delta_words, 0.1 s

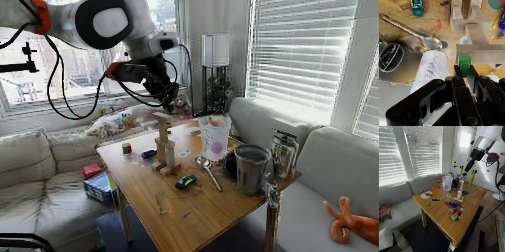R -70 190 604, 23 94 25, -74 0 68, 14. Camera 416, -1 39 92, 100 4 0

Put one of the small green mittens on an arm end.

R down 8 tipaway 0 close 14
